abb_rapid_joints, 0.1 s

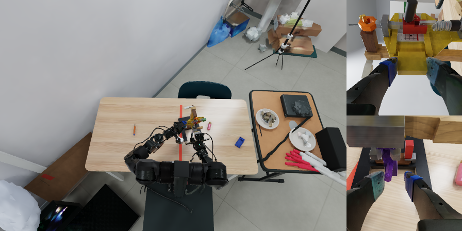R joints 3 17 -31 68 20 -9 7, 354 -98 74, 90 22 -38, 25 -97 3, 23. L joints -28 -32 57 79 48 17 -16, 352 -29 225, 57 -82 0, -3 -2 -100, 34. Camera -160 24 1328, 46 2 -89, 4 -100 0
T_ROB_R: MoveAbsJ [2.8,16.8,-31.3,68.0,20.1,-8.9,6.9], vmax, fine, tool0;
T_ROB_R: g_MoveTo 23.3;
T_ROB_L: MoveAbsJ [-27.6,-32.0,57.5,79.5,47.9,16.9,-15.6], vmax, fine, tool0;
T_ROB_L: g_MoveTo 34.0;

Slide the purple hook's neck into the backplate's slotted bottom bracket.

T_ROB_R: MoveAbsJ [2.8,16.6,-31.3,68.4,20.2,-8.7,7.4], vmax, fine, tool0;
T_ROB_R: g_MoveTo 24.3;
T_ROB_L: MoveAbsJ [-27.4,-32.1,57.6,80.2,48.0,16.3,-15.1], vmax, fine, tool0;
T_ROB_L: g_MoveTo 0.3;
